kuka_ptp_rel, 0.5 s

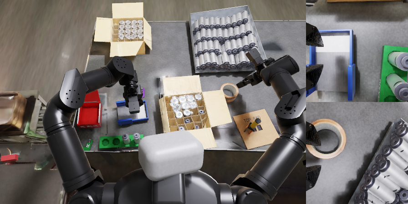R joints 73 -137 -49 -50 -77 35 45, 615 -433 110, 30 22 -93, 57 -82 -1, 37. L joints 62 155 41 -81 7 -34 -52, 479 143 106, -2 2 -100, -15 99 2, 32. Camera -38 29 1153, 46 2 -89, 1 -100 -1

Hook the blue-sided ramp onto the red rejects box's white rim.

R: GRIP(37.7)
L: PTP_REL {A1 4.56, A2 5.66, A3 11.84, A4 8.52, A5 -42.50, A6 -33.85, A7 26.49}
L: GRIP(32.3)
